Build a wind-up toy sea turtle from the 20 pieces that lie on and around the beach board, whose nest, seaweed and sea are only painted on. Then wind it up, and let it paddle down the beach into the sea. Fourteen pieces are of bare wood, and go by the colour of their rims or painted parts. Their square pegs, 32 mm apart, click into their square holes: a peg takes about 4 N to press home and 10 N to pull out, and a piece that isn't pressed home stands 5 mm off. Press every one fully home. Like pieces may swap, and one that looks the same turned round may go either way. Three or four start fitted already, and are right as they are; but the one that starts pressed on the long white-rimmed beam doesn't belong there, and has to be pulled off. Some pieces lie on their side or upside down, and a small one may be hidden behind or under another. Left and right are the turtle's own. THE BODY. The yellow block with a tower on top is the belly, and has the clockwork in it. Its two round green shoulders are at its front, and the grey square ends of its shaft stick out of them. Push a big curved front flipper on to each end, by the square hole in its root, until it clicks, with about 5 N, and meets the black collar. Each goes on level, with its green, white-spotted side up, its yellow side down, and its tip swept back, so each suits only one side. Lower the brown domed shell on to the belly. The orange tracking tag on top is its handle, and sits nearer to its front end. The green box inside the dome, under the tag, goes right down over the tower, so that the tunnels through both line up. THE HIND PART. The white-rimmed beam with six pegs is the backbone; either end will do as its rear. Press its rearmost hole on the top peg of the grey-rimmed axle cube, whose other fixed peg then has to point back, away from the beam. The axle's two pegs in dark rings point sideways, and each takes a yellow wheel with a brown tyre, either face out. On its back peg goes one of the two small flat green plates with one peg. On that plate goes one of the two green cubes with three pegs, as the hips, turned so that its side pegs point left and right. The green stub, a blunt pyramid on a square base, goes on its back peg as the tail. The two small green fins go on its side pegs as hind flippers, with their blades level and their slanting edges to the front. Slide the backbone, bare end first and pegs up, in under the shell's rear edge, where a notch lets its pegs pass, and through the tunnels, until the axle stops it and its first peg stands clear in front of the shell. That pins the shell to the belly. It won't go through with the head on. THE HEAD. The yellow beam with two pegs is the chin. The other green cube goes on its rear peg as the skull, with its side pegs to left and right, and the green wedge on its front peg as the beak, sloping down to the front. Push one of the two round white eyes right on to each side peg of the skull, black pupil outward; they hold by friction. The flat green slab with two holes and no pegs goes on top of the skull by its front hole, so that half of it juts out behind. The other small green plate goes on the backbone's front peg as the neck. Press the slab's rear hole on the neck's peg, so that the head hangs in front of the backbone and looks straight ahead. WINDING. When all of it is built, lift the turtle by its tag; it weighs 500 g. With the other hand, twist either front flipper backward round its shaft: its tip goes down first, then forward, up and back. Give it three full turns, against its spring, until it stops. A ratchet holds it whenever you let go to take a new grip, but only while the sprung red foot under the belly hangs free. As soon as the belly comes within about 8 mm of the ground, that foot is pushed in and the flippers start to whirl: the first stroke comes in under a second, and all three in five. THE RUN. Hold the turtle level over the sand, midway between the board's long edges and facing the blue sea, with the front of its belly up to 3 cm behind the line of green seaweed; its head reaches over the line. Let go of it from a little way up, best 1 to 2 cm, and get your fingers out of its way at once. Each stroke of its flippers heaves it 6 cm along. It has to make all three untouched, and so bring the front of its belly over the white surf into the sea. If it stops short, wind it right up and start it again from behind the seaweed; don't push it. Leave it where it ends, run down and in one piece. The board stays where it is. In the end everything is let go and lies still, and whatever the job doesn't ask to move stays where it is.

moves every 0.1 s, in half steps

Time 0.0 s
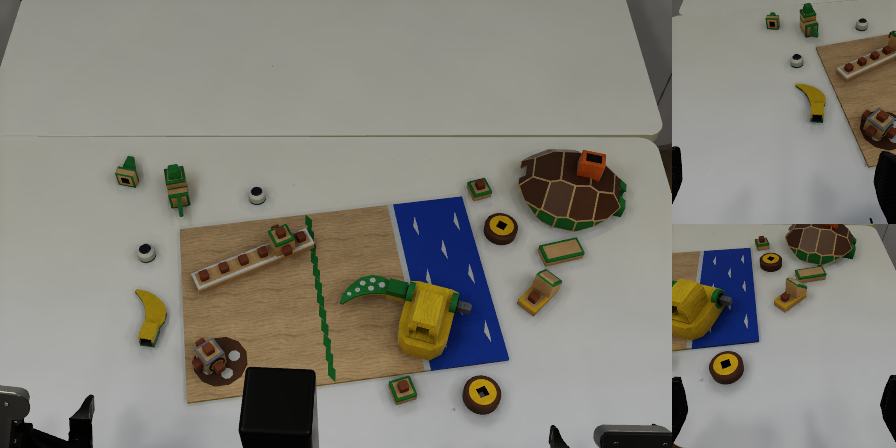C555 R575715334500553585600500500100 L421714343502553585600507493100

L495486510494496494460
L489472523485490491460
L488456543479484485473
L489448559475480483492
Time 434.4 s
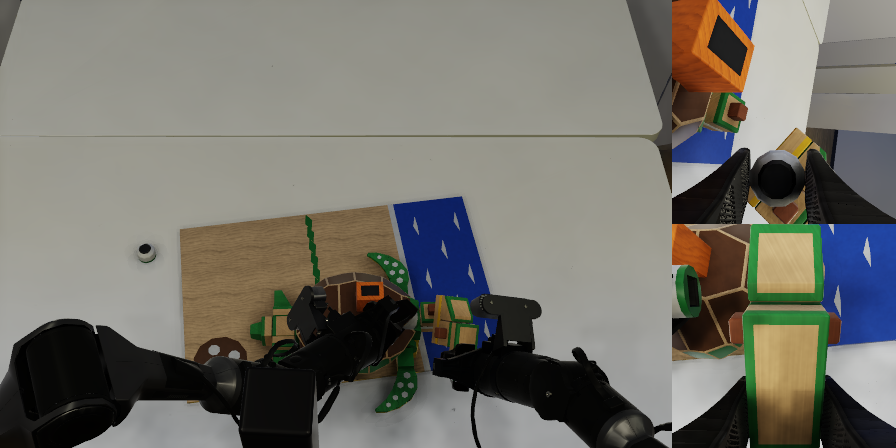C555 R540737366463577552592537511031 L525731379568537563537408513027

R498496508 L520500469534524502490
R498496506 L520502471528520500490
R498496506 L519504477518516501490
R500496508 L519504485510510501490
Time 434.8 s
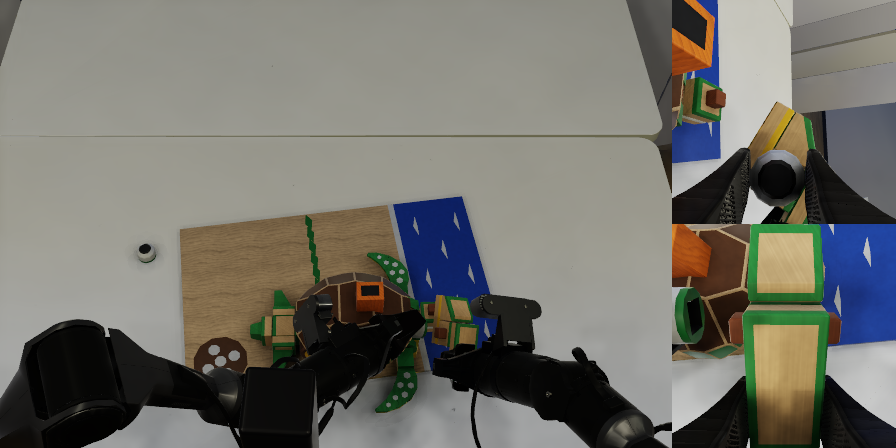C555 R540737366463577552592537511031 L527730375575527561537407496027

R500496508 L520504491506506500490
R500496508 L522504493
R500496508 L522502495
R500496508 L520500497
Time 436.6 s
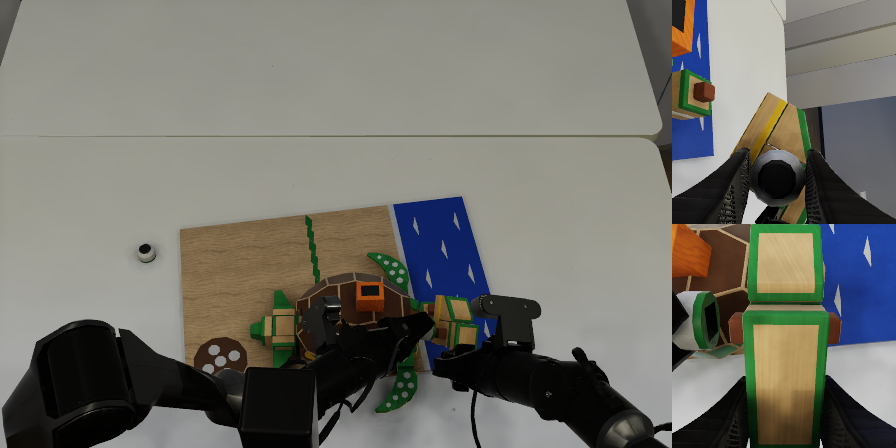C555 R540737366463577552592537511031 L530730375576526560536407494027

R500496508 L504508498
R500496508 L504504498
R500496508 L504502498
R498496508 L504500498
R500496508 L504500498
R500496508 L504498498
R498496508 L504498498
R498496506 L504498498
R500496508 L502498498
R500496508 L504498498
R500496508
R498496506
R498496506 L508502498
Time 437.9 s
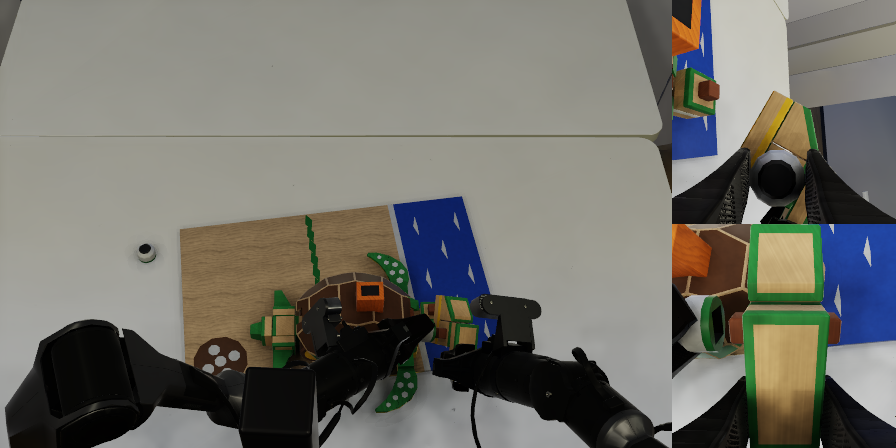C555 R540737366463577552592537511031 L530731375576526560537407494027

R500496508 L514506497500500502490
R500496508 L512504499
R500496508 L510502501
R500496508 L506502504
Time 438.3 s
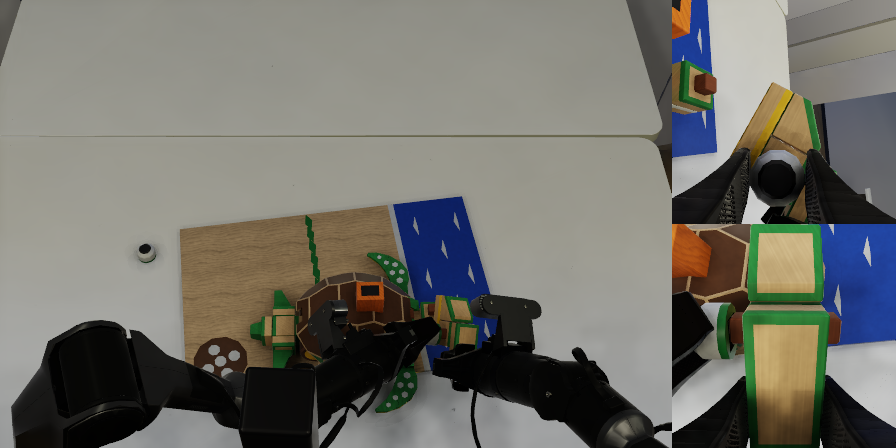C555 R540737366463577552592537511031 L532732374576526559538408493027

R500496508 L504502502
R498496506 L504502502
R498496508 L506502502
R498496508 L506502502
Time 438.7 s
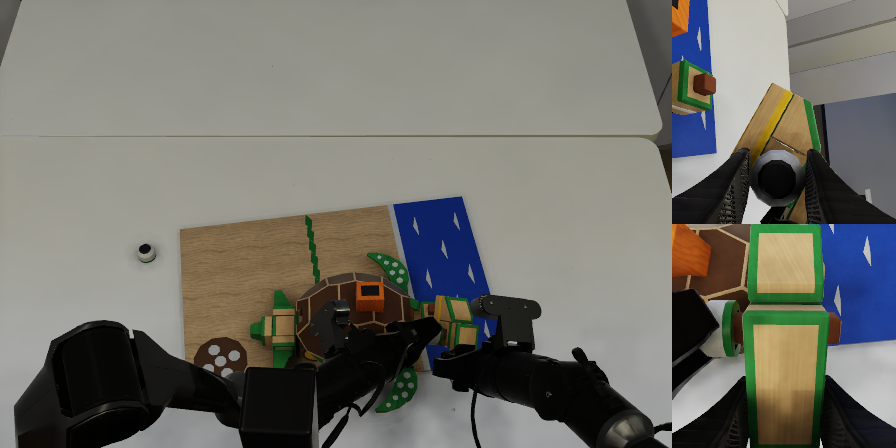C555 R540738366463577552592537511031 L532732374576526559538408493027

R500496508 L508502502
R500496508 L508504502
R500496508 L506504500
R500494508 L504502500
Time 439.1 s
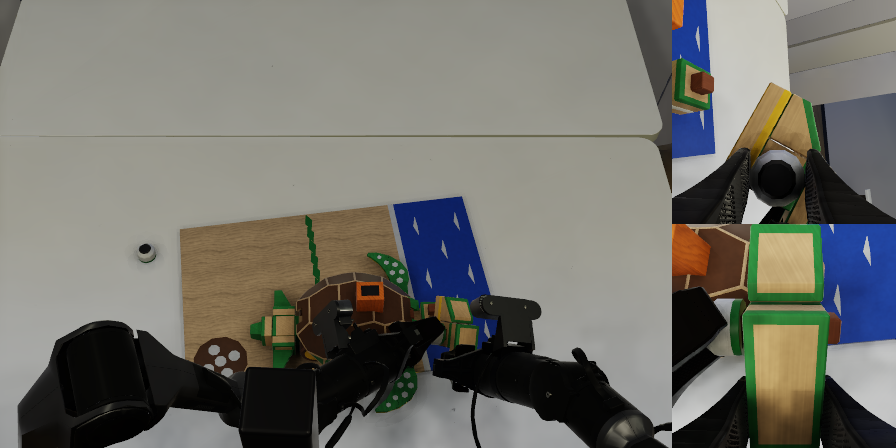C555 R540738366463577552592537511031 L533732375576526559538408493027

R500494508 L502500500
R498494508 L500498500
R498494508
R498494508
R500494508
R500494508
R498494508
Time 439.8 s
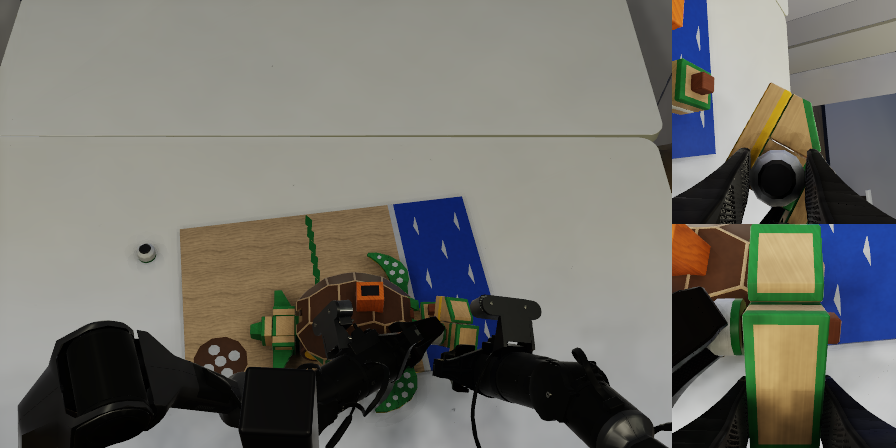C555 R540738366463577552592537511031 L533732375576527560538408493027

R498494508
R498494508
R500494508
R500494508
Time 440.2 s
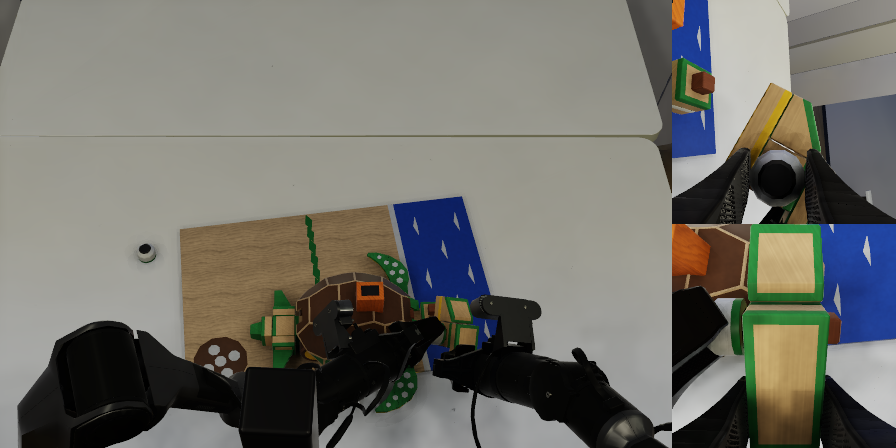C555 R540738366463577552592537511031 L533732375576527560538408494027

R500494508
R498494508
R498494508
R498494508
R493486510508500502490 L510506495500504502490
R487476515510498503490 L521512489500508502490
R483472513512498503490 L527516486498508502490
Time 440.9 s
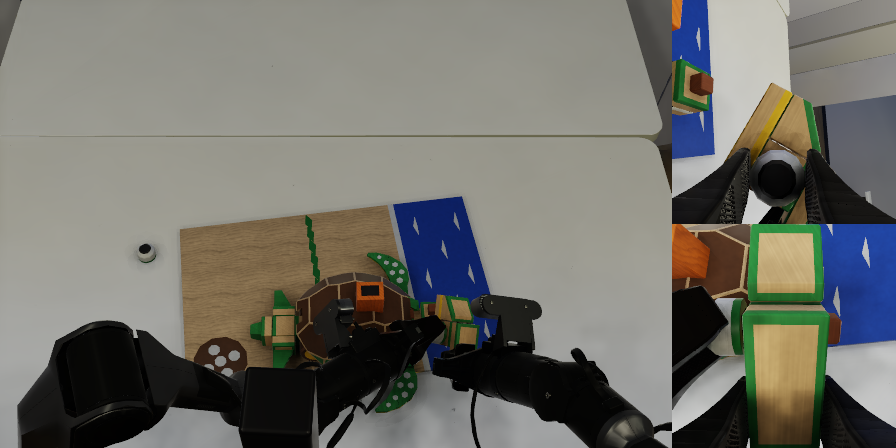C555 R540737366464577552592537510031 L534732375576527560538408494027

R483476511510496503490 L523516487498508502490
R485476511510496503490 L519516485498508504490
R485476511510496503490 L517514485498506504490
R485476511510496503490 L517514485500506504490
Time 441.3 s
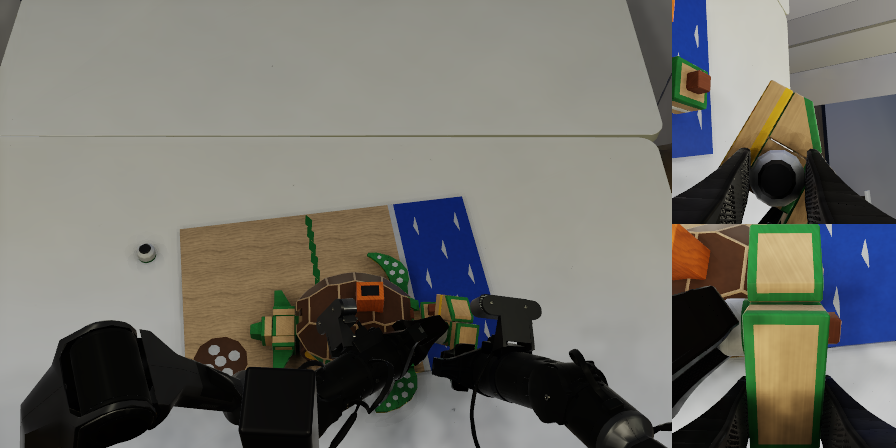C555 R540737366464577553593537510031 L534732375576527559538408494027

R485476511510496503490 L515514485500508504490
R485476511510494503490 L515514485498508502490
R485476511510494503490 L515514483498506502490
R485478511510494503490 L515514483498506502490
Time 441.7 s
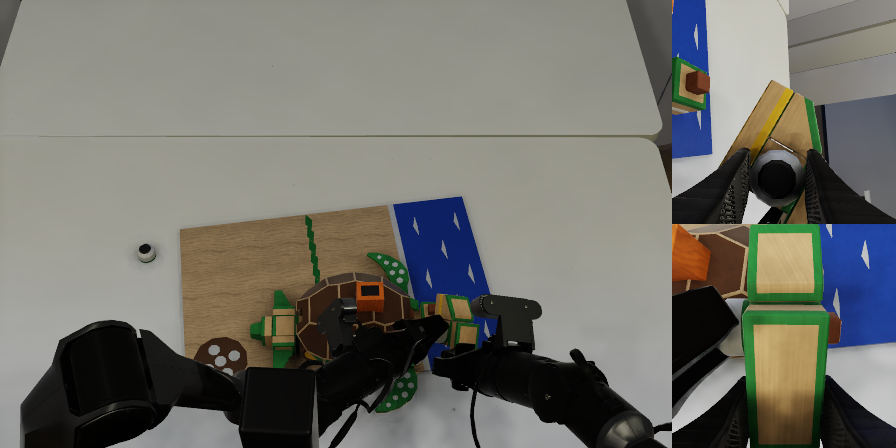C555 R540737366464577553592537510031 L534732375576527559538407494027

R484478509508496504490 L515514483500508504490
R484476509510496503490 L515514483500508504490
R485478511508496504490 L515514483500506504490
R485478511508496504490 L515514485500506504490
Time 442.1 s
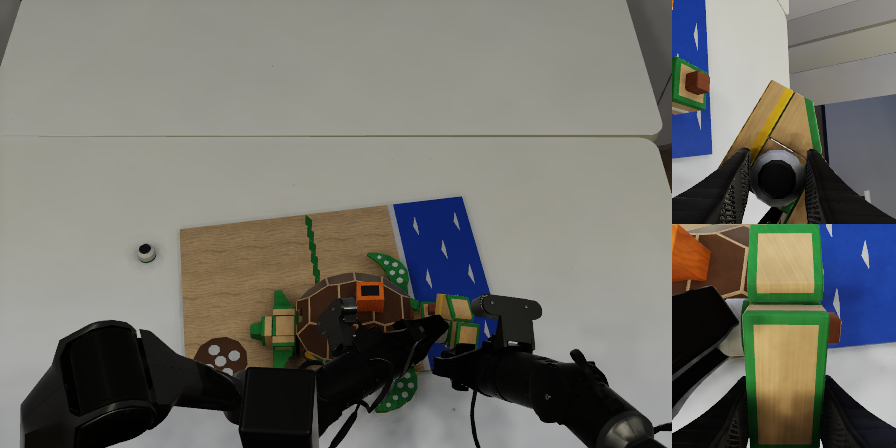C555 R540737366464577553592537510031 L534732375576527559538407494027

R485478511510494501490 L515514483500508504490
R485478511510494503490 L511510487500506502490
R484478509508496504490 L504504496500502500490
R484478509508494502490 L500500500500500500490
R484478509508496504490
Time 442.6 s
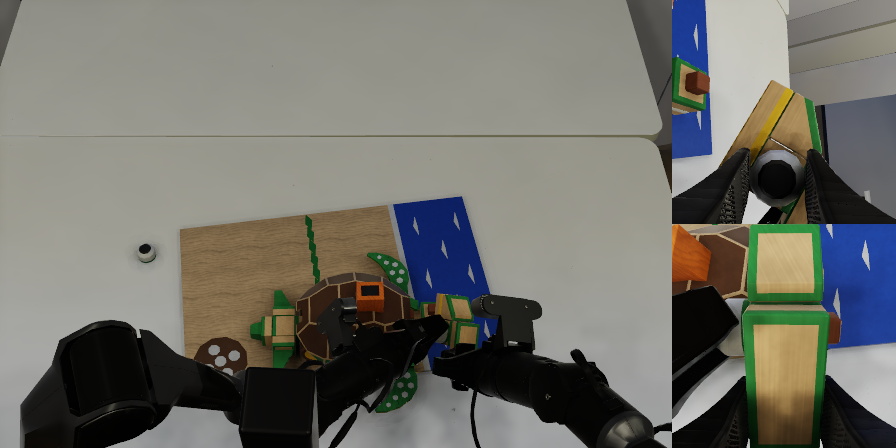C555 R540737366464577553592537510031 L534732375576527560538408494027

R484478509508496504490
R484478509508496502490 L502504498
R484478509508496502490 L502504498
R484478509508496504490 L502504498
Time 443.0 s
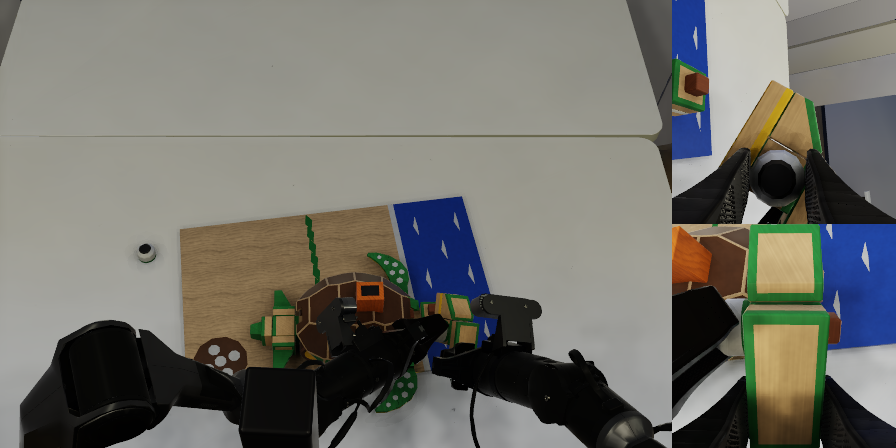C555 R540737366464576553593537510031 L534732375576527560538408494027

R484480509508494504490 L502504498
R484480509508494504490 L502504498
R486480509508494502490 L504504496
R486480507508496502490 L504506496
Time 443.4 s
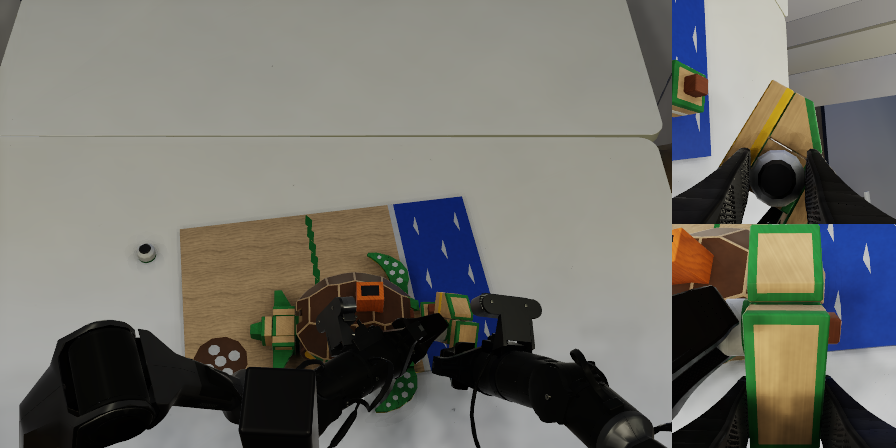C555 R540737367464576554592537510031 L534732376576527560537407494027

R486480507506496502490 L504506496
R484480507506496504490 L504506496
R484480507506494504490 L502506496
R486480507508494502490 L502506498
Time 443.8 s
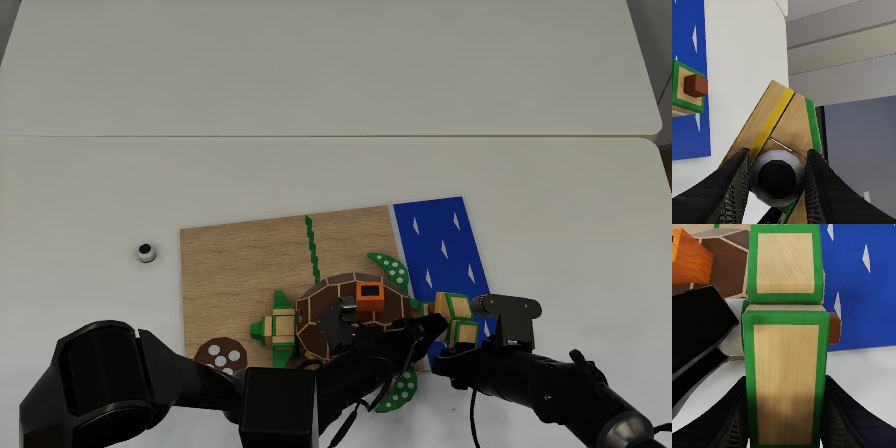C555 R540737367464576554592537511031 L534732376576527560537407494027

R486480507508496502490 L504506496
R486482507506496504490 L504506496
R488486505504496502490 L502506496
R496496502502498500490 L502506496
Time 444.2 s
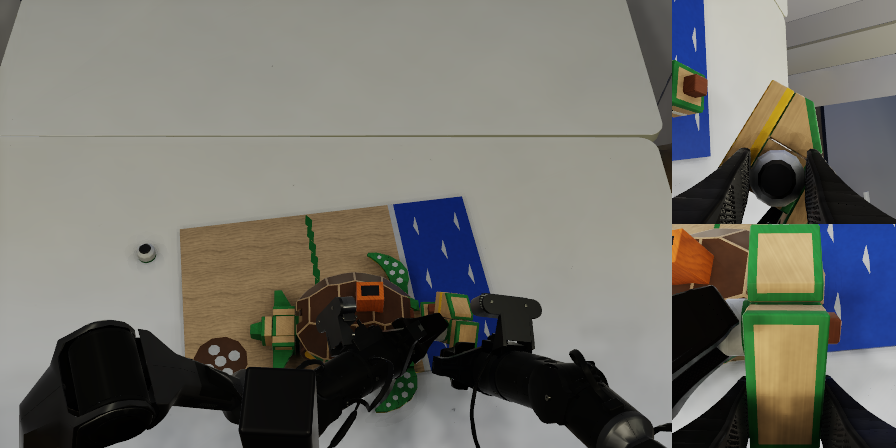C555 R540737367464576554592537511031 L534732376576526560537407494027

R500500500 L502506496
L504506496
L504506498
R498496502 L502504498
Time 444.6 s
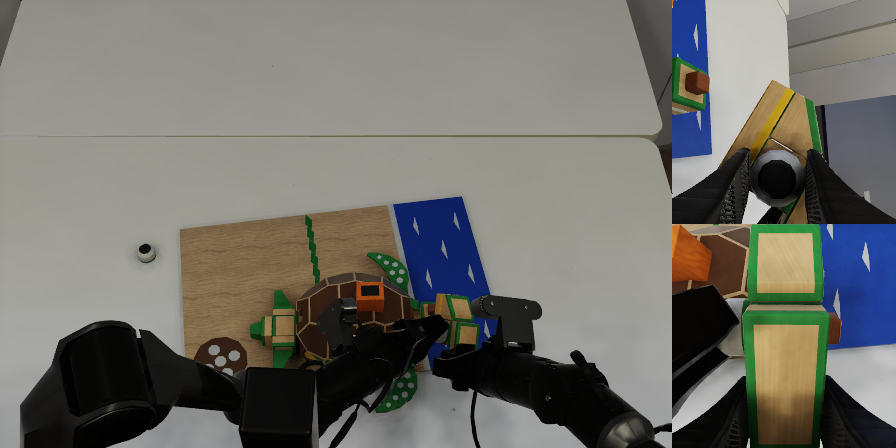C555 R540737366464576553592537511031 L534732375576527560537407494027

R498494502
R498494502
R498494504
R498494504
R498494504
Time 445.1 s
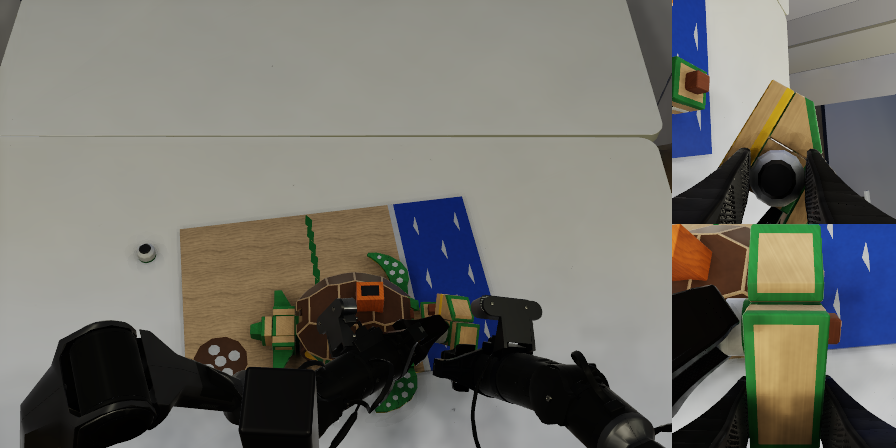C555 R540737366464576553592537511031 L534732375576527559537407494027

R496494504
R496494504
R498494504
R498494504
R496494504
R496494504
R496494504 L500500500500500500526
R496492504 L500500500500500500526
R496494504 L500500500500500500520
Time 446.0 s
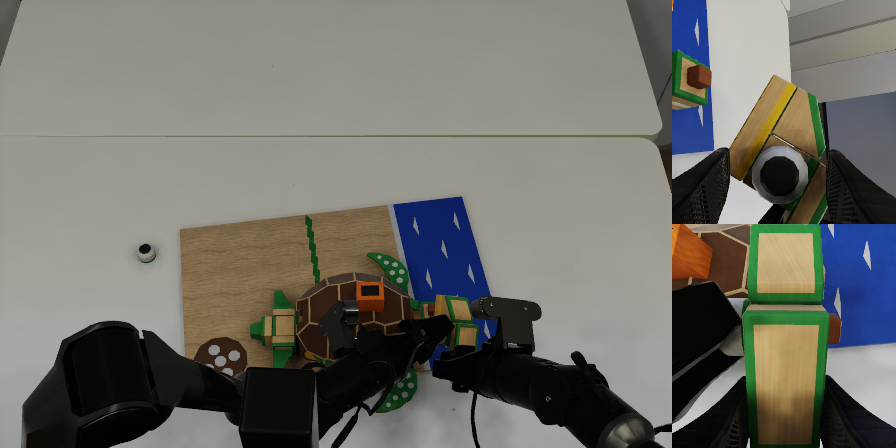C555 R540737366463576553592537511031 L535733374576527559538408494050

R498494506 L498496504
R498494506 L496494506
R498494506 L496494506
R498494506 L496494506
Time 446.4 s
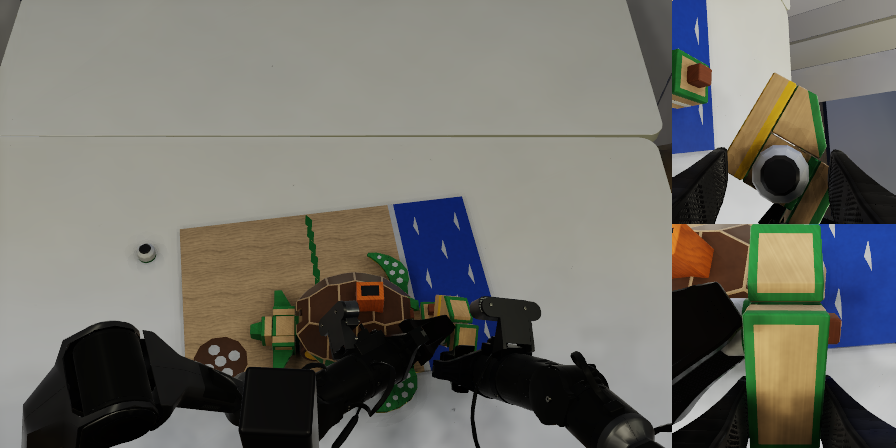C555 R540737366463576553592536512031 L535733374576527558538408494051

R498494506 L490490499
R498494506 L484486493498498500500
R498494506 L471474486
R500494506 L461468482498500504500
R498494506 L448464501498506508500
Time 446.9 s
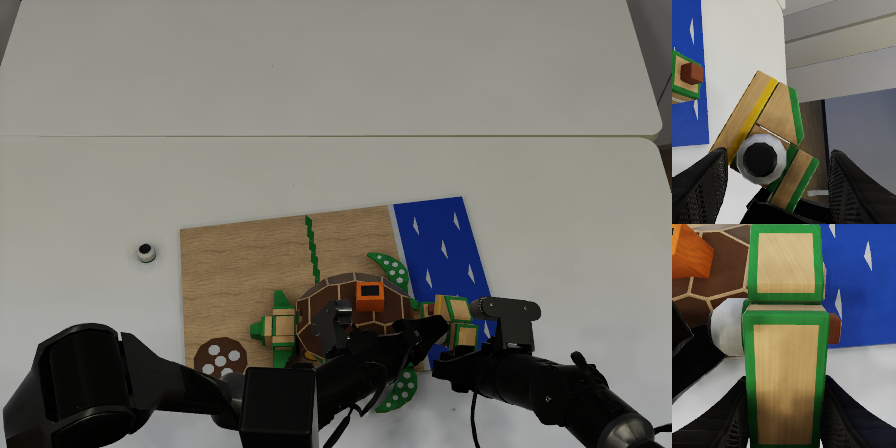C555 R540737366463576553592536512031 L532728372577528557538408493051

R498494504 L441462519497512514500
R498494504 L434470542499510520500
R500494506 L431480554501508524500
R500494506 L429490556503506526500
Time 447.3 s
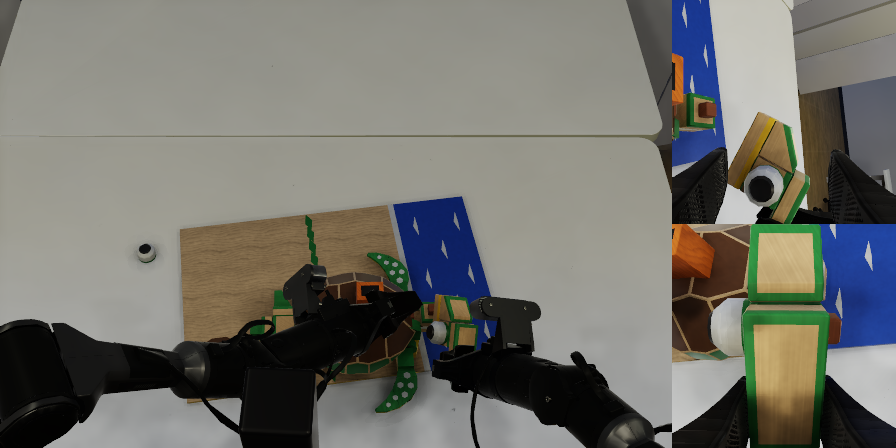C555 R540737366463576553592536512031 L522723378577536553547412490051

R500494504 L427498556504502528500
R498494504 L425502554504496528500
R498494504 L425502554506494528500
R498494504 L433512558504494530500
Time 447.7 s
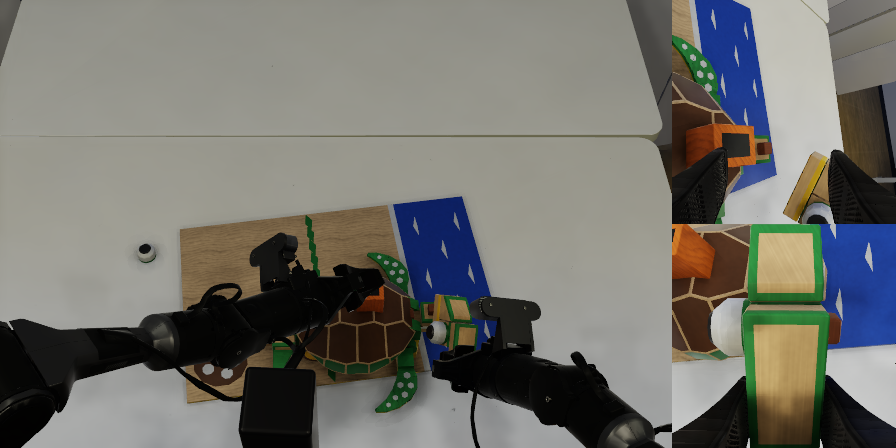C555 R540737366463576553592536512031 L511725387570547554561422489051

R500494504 L439520563504494534500
R500494504 L447524559504494532500
R498494504 L449530561502492532500
R498496504 L448536565500492532500
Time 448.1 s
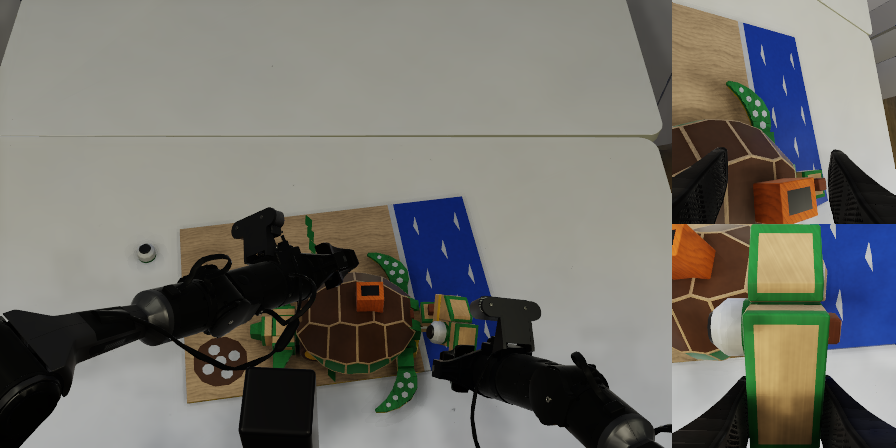C555 R540737366463576553592537512031 L502729397559558557574434490051

R500496504 L453534561498492530500
R500496506 L447534559498494532500
R500496504 L443534559496496534500
R498496504 L445532553496498532500
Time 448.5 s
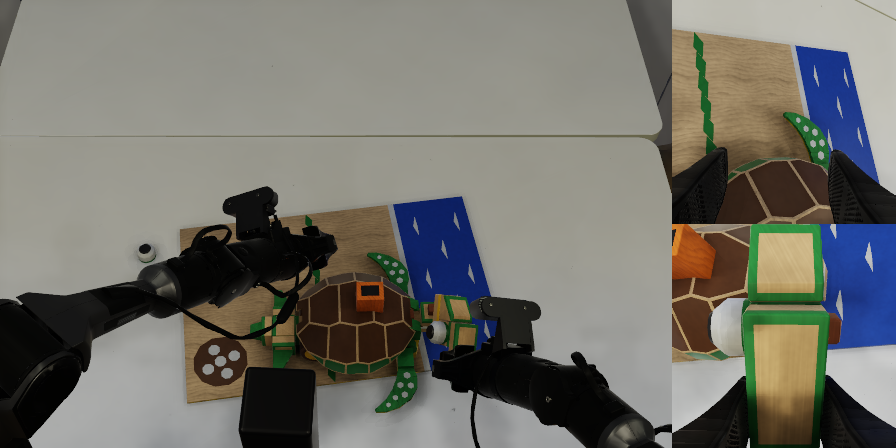C555 R540737366463576553592536512031 L494734407546568557586449492051

R498496504 L441532549494500530500
R498496504 L437534550490498531500
R500496506 L438532546490500529500
R500496506 L434532542488500529500
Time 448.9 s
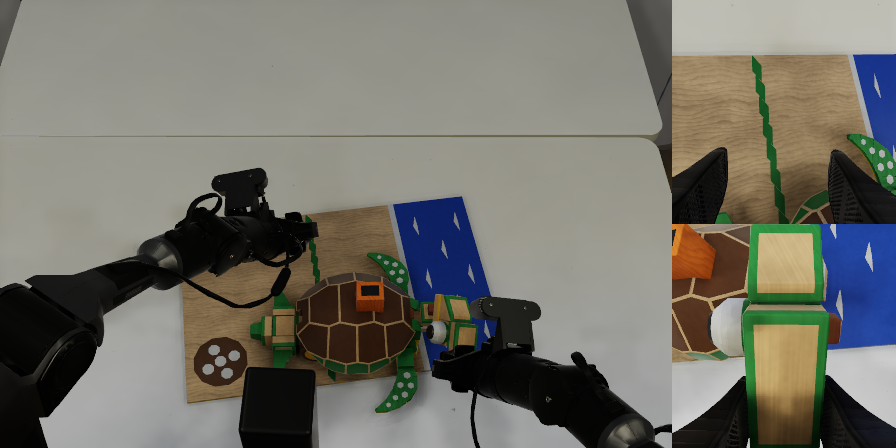C555 R540737366463576553592536512031 L485739416533577554593465493051

R500496504 L430534538486502529500
R498496504 L432532536485502525500
R498496504 L428532532483502525500
R500496504 L423532528481504525500
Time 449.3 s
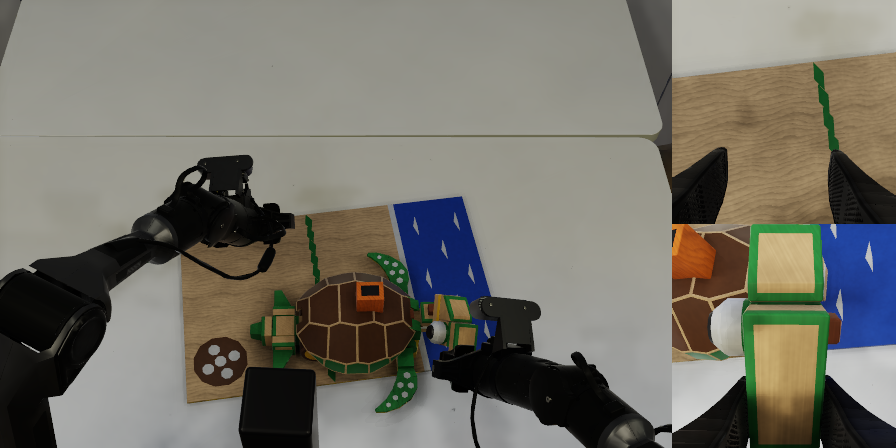C555 R540737366463576553592536512031 L474745422521585548598480492051

R500496504 L425530524481504523500
R500496504 L423530520479506521500
R498496504 L421530518475506521500
R498496504 L425528514475508519500
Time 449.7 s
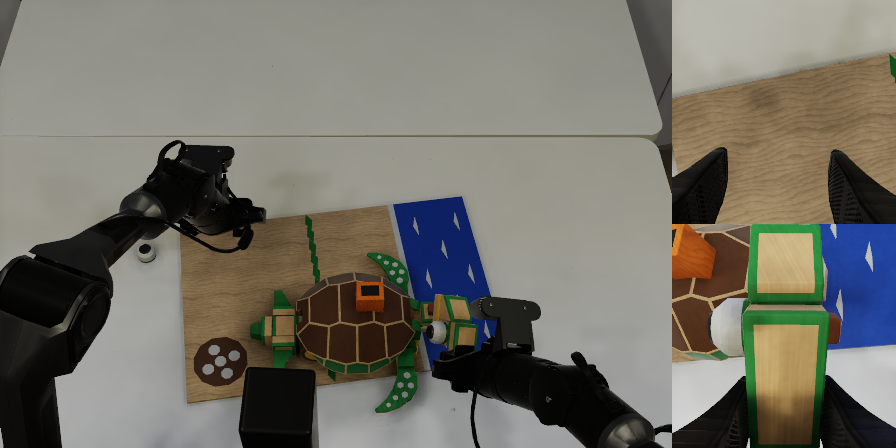C555 R540737366463576553592537512031 L461750427511592537599493489051

R500496504 L420526508475508517500
R500496506 L418526505473510516500
R500496506 L424524500473508512500
R498496504 L422522496470510510500
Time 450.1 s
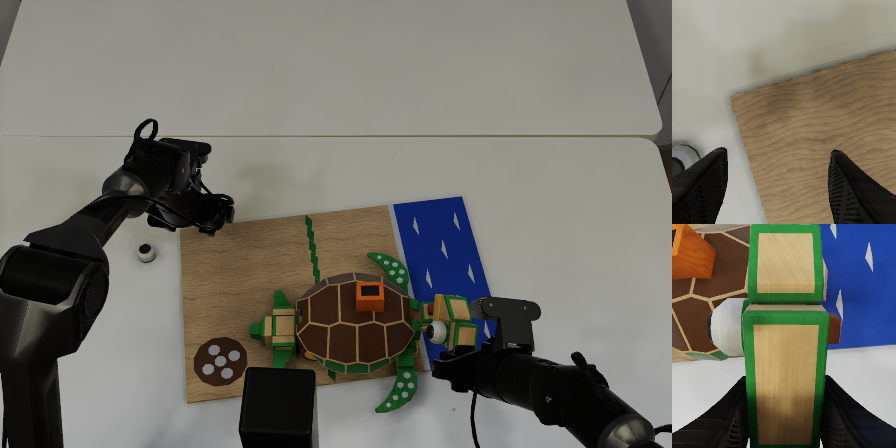C555 R540737366463576553592537512031 L448754428503597523599501484051

R498496504 L425520492470510508500
R500496504 L431518490472512506500
R500496506 L451512489480508503500
R500496504 L463510488484506499500
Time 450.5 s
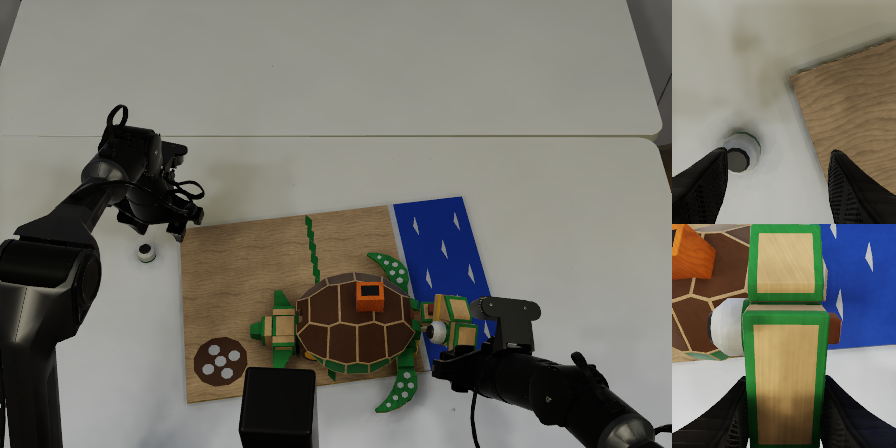C555 R540737366463576553592537512031 L437757428499599511597503478051

R498496504 L469510488486504499500
R498496504 L473508487486504497500
R498496504 L475508487486504497500
R500496504 L477506489488502497500
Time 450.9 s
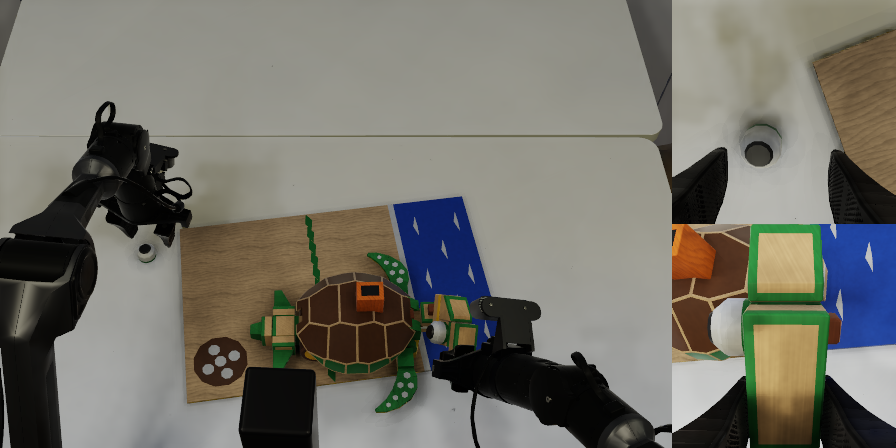C555 R540737366463576553592537512031 L432758427499600505597502474051

R500496506 L481504491490500497500
R500496506 L490502493492500496500
R500496504 L492504492494500496500
R498496504 L492508492494500496500
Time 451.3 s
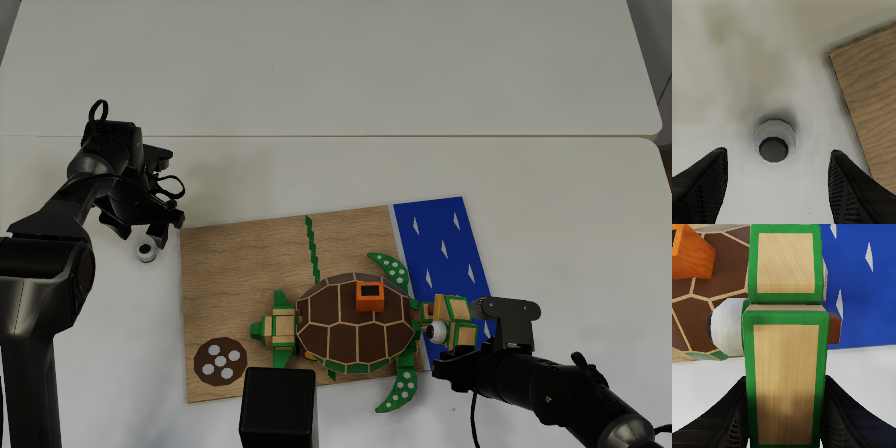C555 R540737366463576553592537512031 L430759427499600502596501472051

R498496504 L494506492494500496500
R500496504 L496504492494498496500
R500496506 L498500494496498496500
R500496504 L500498494
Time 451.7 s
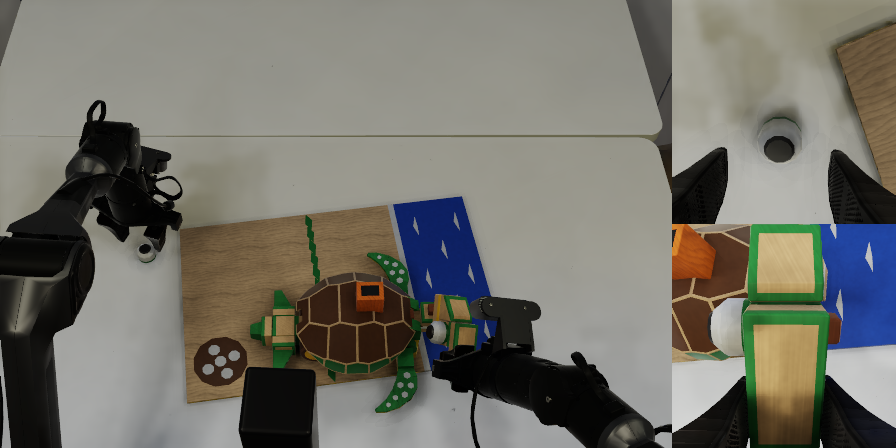C555 R540737366463576553592537512031 L429760427499600500596501472051

R498496504 L502498494
R498496504 L502498496
R500496504 L500496496500496498500
R500496506 L500496496
R500496504 L500496496
R498496504 L500496494
R498496504 L500496494
R500496504 L498496494
R500496506 L498496494
R500496504 L498496494
R498496504 L498496494
R498496504 L498496494
R500496504 L500496494
R500496504 L502498496
R500496504
R498496504
R498496504
R500496504 L500516498
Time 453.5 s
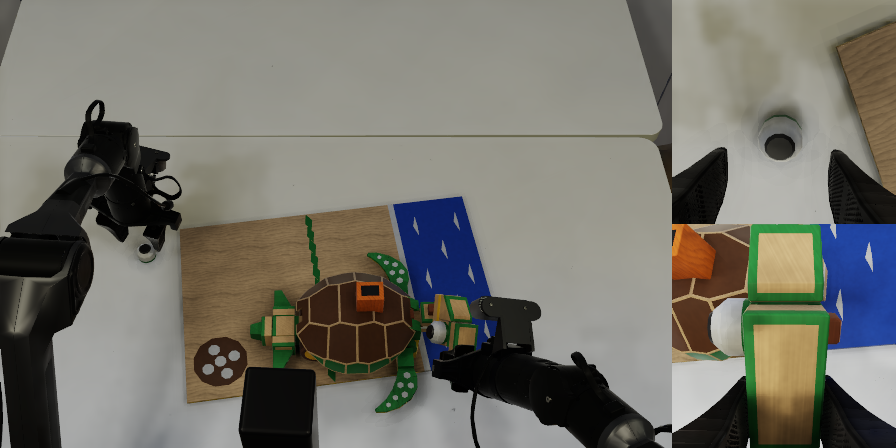C555 R540737366463576553592537512031 L429760426499600500596501472051

R500496506 L500530498
R500496506 L498536498500496500500
R500496504 L498538502
R498496504 L498536502
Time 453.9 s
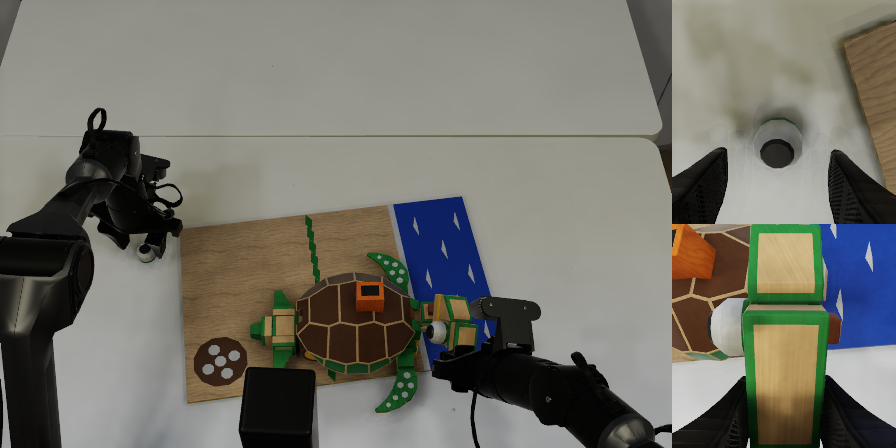C555 R540737366463576553592537512031 L429764426500600500596500474051

R498496504 L498528502
R498496504 L498524502
R500496504 L498524502
R500496506 L500524502
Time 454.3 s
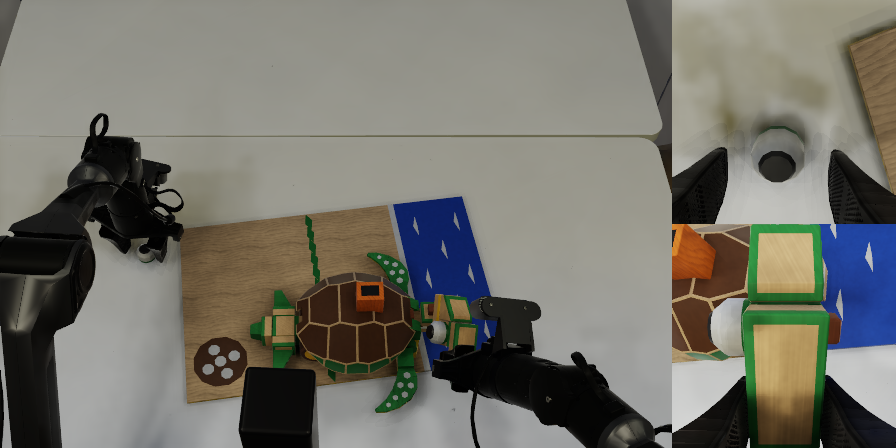C555 R540737366463576553592537512031 L429766426500600500597500474051

R500496504 L500520502
R500496504 L500514502
R500496504 L500506502
R498496504 L502500502
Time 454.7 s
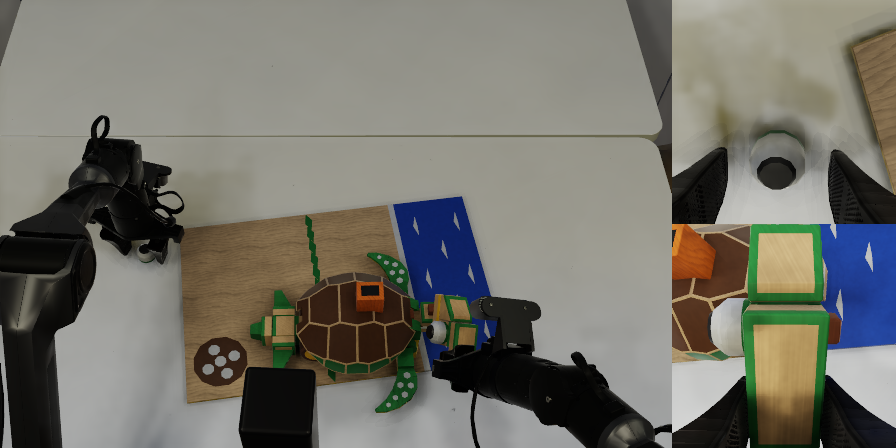C555 R540737366463576553592537512031 L429767426500600500597500474051

R498496504 L502502502500502500460
R500496504 L500502502500502500460
R500496504 L500502504500500500464
R500496504 L500502504500500500474
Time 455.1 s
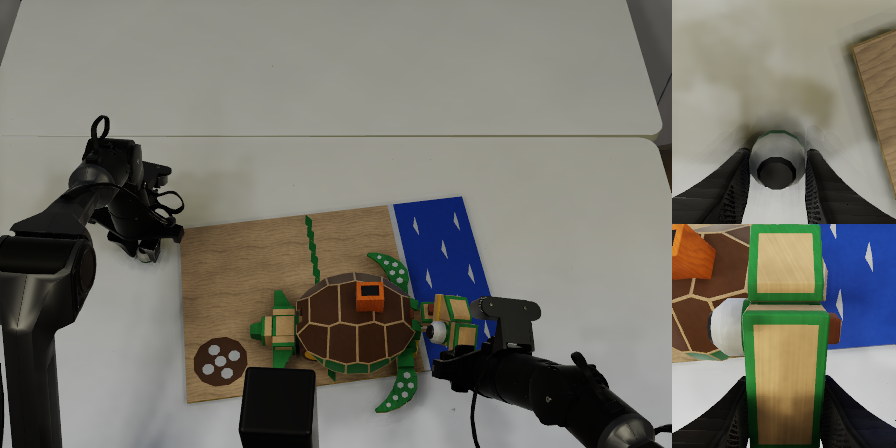C555 R540737366463576553592537512031 L429767426500600500597500474027

R500496504 L500502504500502500474
R500496504 L500502504500502500474
R498496504 L500502504
R498496504 L500502504
R498496504 L500502504
R500496504 L500502504
R500496506 L500502504
R500496504
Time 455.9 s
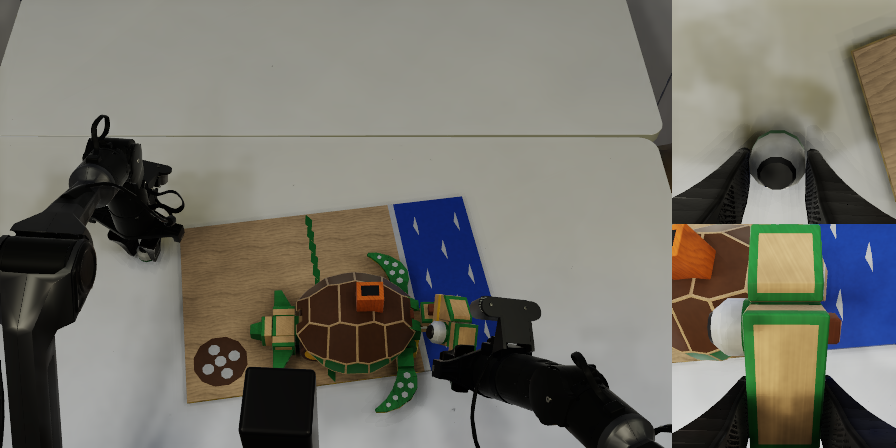C555 R540737366463576553592537512031 L429767426500600500597500474027

R500496504
R498496504
R498496504
R500496504
R500496506
R500496504
R498496504
R498496504494510506490
R496494506489518515490
R494492506483526523490
